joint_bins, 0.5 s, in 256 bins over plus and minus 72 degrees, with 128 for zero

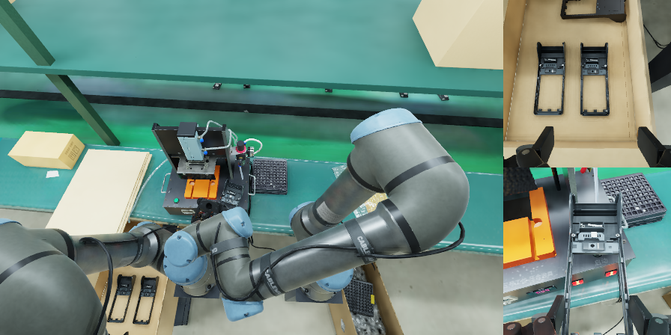R joints 18 -78 -128 -84 62 128, 158 130 155, 55 -15 -82, -27 -96 0, 69. L joints 65 -110 -136 -45 80 157, -200 505 -79, 42 0 -91, 0 -100 0, 88. Camera -126 1 953, 53 4 -85, 4 -100 -2

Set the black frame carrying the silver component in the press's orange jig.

117 114 134 155 121 93 116 128 128 128 128 128 128 255
